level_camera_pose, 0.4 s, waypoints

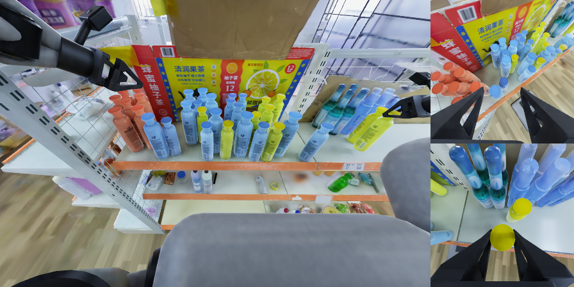R 670 298 443, -6 80 60, 100 0 9, 38. L -226 150 375, 44 64 63, 82 0 -58, 69. Base. Camera 494, 0 72 69, 100 0 0
R667574361494580560600500509038 L444538344544564563582500442069 B500500500

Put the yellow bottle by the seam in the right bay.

R684577360505577563600500493000 L443537344544564563582500442070 B500500498
